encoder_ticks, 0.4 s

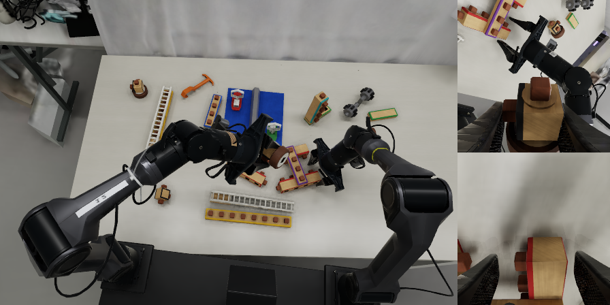R joints 6 114 -62 19 49 59, 318 -215 34, -9 23 -97, -92 -39 -1, 63. L joints -44 84 -74 -29 43 -80, 247 -35 306, 25 -70 -67, 67 -37 64, 43. Camera -38 35 950, 39 3 -92, 11 -99 2
2118,3349,1337,2265,2606,2724,63,1553,3008,1209,1716,2539,1137,43

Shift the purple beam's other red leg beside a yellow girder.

2121,3366,1354,2285,2578,2703,63,1553,3008,1209,1716,2539,1137,0
